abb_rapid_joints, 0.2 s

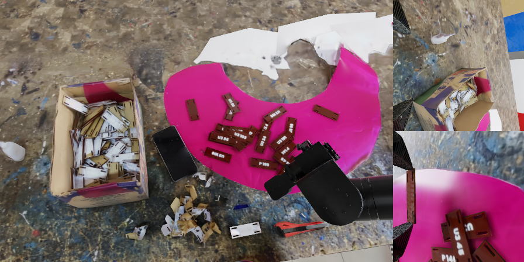R joints -97 -65 140 -135 48 64 85, 347 -408 34, 18 -54 -82, 94 35 -2, 79. L joints 24 25 72 -152 -3 76 -94, 264 449 241, 75 -29 -59, -35 -94 2, 95. Camera 153 -17 757, 43 -6 -90, -14 -99 0
T_ROB_R: MoveAbsJ [-96.9,-65.4,139.6,-134.7,48.2,64.4,84.7], vmax, fine, tool0;
T_ROB_R: g_MoveTo 78.7;
T_ROB_L: MoveAbsJ [24.3,25.1,72.3,-151.6,-3.5,76.0,-94.1], vmax, fine, tool0;
T_ROB_L: g_MoveTo 94.6;

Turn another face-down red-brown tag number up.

T_ROB_R: MoveAbsJ [-98.3,-71.2,131.2,-133.8,34.7,57.6,79.8], vmax, fine, tool0;
T_ROB_R: g_MoveTo 68.3;
